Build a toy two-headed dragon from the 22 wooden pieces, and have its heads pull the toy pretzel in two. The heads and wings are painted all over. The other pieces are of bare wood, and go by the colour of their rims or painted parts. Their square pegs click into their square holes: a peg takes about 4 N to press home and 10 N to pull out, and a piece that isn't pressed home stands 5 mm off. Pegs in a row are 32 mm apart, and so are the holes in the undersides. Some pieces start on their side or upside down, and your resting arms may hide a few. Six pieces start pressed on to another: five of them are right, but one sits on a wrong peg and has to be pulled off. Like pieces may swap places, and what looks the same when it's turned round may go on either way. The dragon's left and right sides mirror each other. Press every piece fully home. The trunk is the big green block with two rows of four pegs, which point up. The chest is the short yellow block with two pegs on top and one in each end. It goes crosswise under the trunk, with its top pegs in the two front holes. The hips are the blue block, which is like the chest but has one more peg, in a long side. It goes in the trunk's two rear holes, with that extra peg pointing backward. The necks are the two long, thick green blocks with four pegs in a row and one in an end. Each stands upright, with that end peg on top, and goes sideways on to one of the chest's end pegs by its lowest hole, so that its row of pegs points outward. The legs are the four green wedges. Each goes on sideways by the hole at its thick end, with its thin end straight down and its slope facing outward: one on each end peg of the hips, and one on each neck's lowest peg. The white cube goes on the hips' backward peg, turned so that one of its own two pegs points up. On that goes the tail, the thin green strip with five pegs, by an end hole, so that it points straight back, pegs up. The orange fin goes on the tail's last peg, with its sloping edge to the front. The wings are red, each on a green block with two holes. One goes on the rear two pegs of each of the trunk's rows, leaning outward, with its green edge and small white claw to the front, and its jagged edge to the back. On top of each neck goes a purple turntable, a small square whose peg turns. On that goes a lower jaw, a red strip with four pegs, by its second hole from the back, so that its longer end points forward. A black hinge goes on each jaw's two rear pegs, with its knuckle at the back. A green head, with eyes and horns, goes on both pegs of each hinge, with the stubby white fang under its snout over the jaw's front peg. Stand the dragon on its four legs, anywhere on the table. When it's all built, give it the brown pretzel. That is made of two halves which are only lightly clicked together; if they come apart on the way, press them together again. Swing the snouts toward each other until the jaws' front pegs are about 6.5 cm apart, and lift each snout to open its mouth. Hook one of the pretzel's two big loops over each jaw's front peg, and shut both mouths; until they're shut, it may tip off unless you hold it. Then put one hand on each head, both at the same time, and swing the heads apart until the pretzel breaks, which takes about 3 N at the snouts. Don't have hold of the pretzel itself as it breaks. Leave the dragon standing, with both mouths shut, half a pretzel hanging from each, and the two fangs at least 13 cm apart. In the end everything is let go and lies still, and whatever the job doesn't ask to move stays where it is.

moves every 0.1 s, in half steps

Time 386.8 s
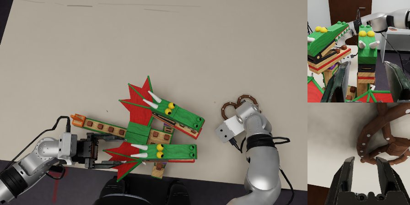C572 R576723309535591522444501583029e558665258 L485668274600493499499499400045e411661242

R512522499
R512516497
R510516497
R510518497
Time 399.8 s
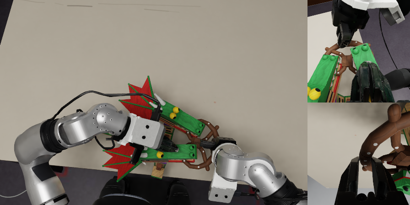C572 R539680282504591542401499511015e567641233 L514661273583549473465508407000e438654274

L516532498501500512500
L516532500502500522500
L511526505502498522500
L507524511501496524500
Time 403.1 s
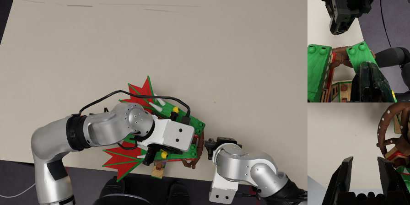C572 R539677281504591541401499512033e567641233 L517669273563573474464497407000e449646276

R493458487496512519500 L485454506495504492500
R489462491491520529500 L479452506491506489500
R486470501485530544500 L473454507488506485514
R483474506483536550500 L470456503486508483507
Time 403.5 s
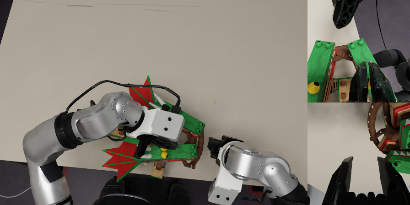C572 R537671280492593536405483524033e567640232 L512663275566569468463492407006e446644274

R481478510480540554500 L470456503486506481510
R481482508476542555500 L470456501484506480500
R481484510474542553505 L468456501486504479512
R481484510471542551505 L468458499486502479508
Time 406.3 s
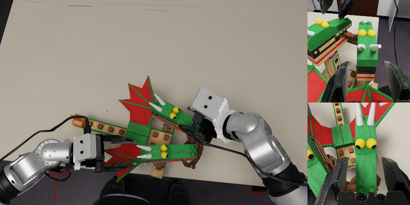C572 R517665293438571534549501587044e564638240 L491667273596528506506499400044e413651241

R498496502 L502494498
hold
hold
hold
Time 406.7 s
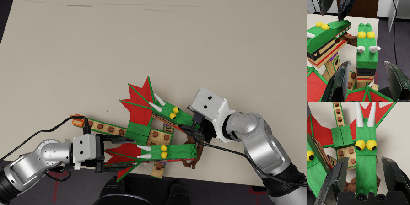C572 R517665293437570534549501587044e564638240 L491666273596527505506499400044e413652241

hold
R491512507498500500500 L514504499
R482526516496500502500 L526510501500500498500
R476532519 L534512500
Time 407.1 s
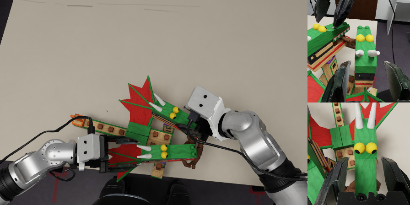C572 R515668295437571533548501588044e563638242 L494667272597525504505498400044e413654245

R476530517 L530514503
R479522510 L533516505
R485516506 L535518504
R488510503 L533518505
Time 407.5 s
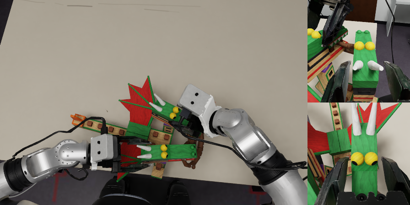C572 R512671297437570533548502588044e562639245 L500668272597525504505498400044e415660252

R492508503 L525516505
R494506501 L519512506
R498506500 L517510504
R498504500 L515508504
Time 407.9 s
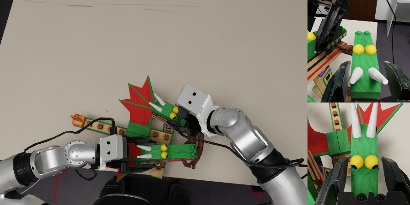C572 R511672298437570533548502588044e562640246 L504670272597526504505498400044e417662257

R498504498 L515508506
R498504498 L513506507
R498504498 L511506507
L511506505
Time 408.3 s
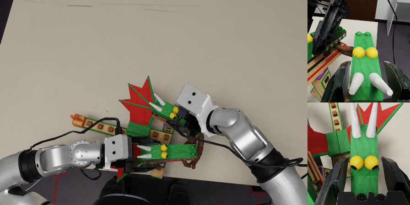C572 R511672298437570533548502587044e562640246 L506671273597526504505497400044e419664259

L507504505
L504502504
R500500500500500500460 L501500506504500502460
R500500500500500500460 L500500504504500502460
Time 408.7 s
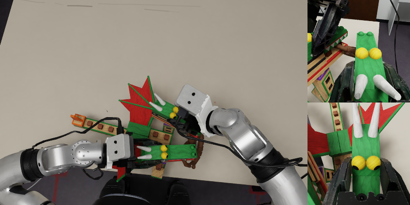C572 R511673297437570533548503588032e562640246 L507671273596526505506497400032e419664260

R500500500502500500469 L500500502504500502469
R500500500502500500470 L502500500504500502469
R500500500500500500470 L502500500504500500469
hold
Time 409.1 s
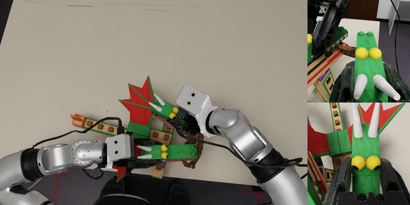C572 R510673297437570533548502588032e562640246 L507671273596526505506499400032e419664260

hold
hold
hold
R502500500500492500490 L500500500500510500490
R500500500500486500490 L500500498500518500490
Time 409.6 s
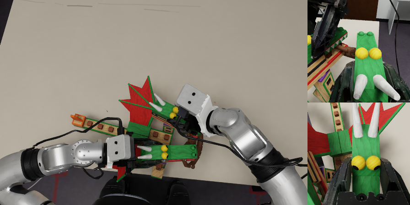C572 R511673297436570532548503588032e562640246 L507671273596526505505500400032e420664260

R500500500502480500490 L500500498498524500490
R500500502502478500490 L498500498500526500490
R500500500502476500490 L498500498500526500490
R500500500502476500490 L498500498500526500490
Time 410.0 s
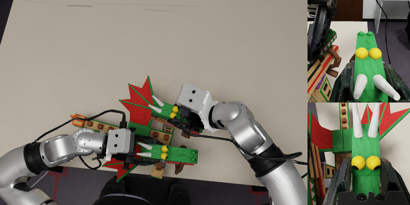C572 R510673297432569523535504594032e561641248 L507671273596525489488499401032e421666263

R502500500502478498490 L500500498500526502490
R502500500502478498490 L500500498500526502490
R500500500502478500490 L498500498500526500490
R502500500502478500490 L498500498500526500490
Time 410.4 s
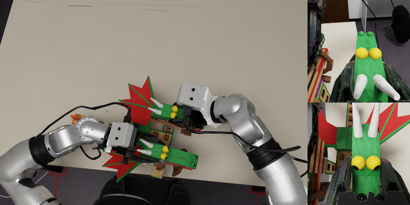C572 R510673297429569514523504597032e560641251 L507671273593525474473499404032e424667266

R502500500504476500490 L498500498500526500490
R500500500504476500490 L498500498500526500490
R502500500502476500490 L498498498500526500490
R502500500502478498490 L498498498500526500490
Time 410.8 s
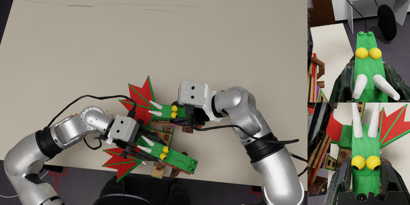C572 R510673297427569506511503599032e559642253 L507671273589524462461499408032e428667268

R502500500502478498490 L498498498500526502490
R502500498502478498490 L498498498500526500490
R502500500502478500490 L498498498500526500490
R502500500502478500490 L498498498500526500490
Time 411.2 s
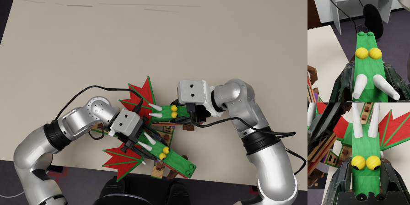C572 R510673297427568495497503600032e557643256 L507671272581524447446499416032e432668272

R502500500502484500490 L498498500500518500490
R502500500502492498490 L498498500500508500490
hold
hold
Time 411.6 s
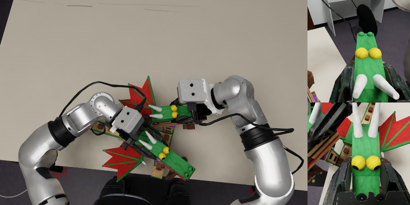C572 R510673297427568492492503600032e556644257 L507671272578524443441499419032e435668273

hold
R500500500502500498514 L498498498500500502514
R500500500502500498514 L500498498500500502514
R500500500502500500512 L500498498500502500513
L500496500
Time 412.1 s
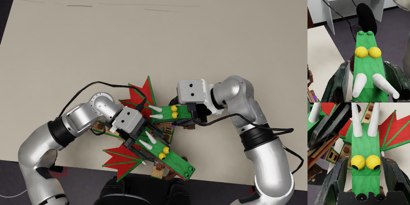C572 R510673297428569492492503600044e556644257 L506671272578524442441498419044e435668273

L500496500
hold
hold
R502496500 L496500504
R506494501 L491504507
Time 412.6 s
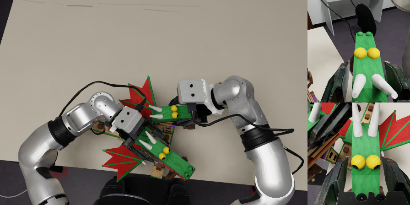C572 R510673297428569492492502600044e556644257 L506671272578524442440499420045e435668273

R514486500 L478510516
R520480502 L465518526
R526474503 L455522535
R529474505 L453524535
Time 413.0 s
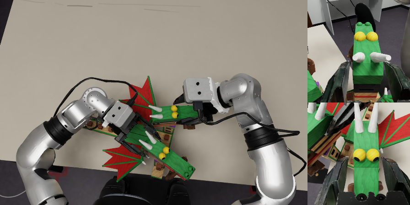C572 R514669297428569492491502600044e556643256 L501673276577524441440499420045e433669272

R527474505502502500500 L455522533502496500500
R525476505504504500500 L459522531
R523480504506506501500 L465518526502494500500
R520484502506508501500 L470514521502492500500
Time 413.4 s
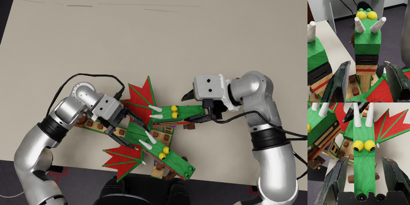C572 R517666298427568495493500600044e557642256 L495676281579524443441500419045e432670271

R518486500519518504500 L472510519504484500500
R516488500529526505500 L472506517506478497500
R524488495531522507500e536492438 L465498512508468497500
R525490491525510505500e525496451 L462490506510462497500e440474446
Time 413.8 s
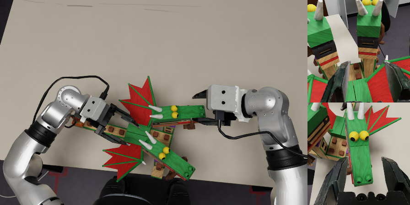C572 R523663298427566518508483598044e563641246 L488678285587527458456504410045e425669266

R530494501510516503500 L462486500510464501500e444464444
R534494512496526502500 L467490495509472505500
R522496514492530503500 L481498494502482504500
R515498512496528504500 L489500495500488502500
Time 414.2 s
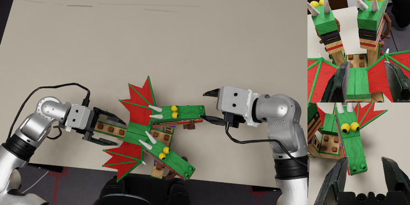C572 R528661299429565528519480596044e564640242 L483677285591532474470508405045e418664258

R507502505498518504500 L498498496500494500500
R498504502496506502500
R496504500
hold
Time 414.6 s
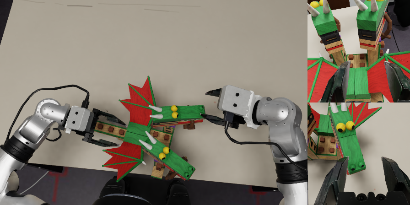C572 R529661300431564533526480594044e565640241 L483677284591533476472509404045e417663257

hold
hold
hold
hold
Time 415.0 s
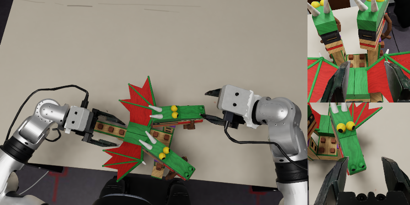C572 R528661300430564532526481595044e565640241 L482676284592532476472508404045e417663257

hold
hold
hold
hold
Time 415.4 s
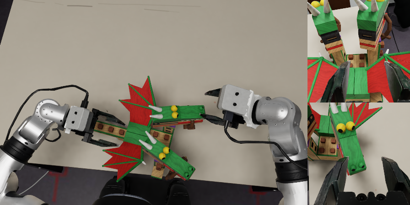C572 R528661300430564532526481595044e565640241 L482676284592532476473508404045e417663257

hold
hold
hold
hold
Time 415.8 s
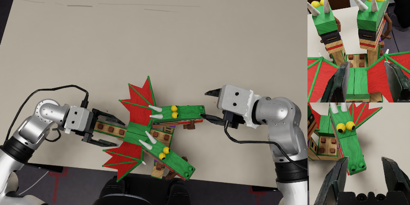C572 R528661300430564532526481595044e565640241 L482676284592532476473508404045e417663257

hold
hold
hold
hold
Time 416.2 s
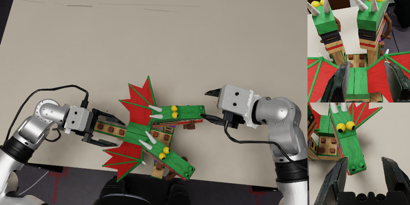C572 R528661300430564532526481595044e565640241 L482676284592532476473508404045e417663257

done
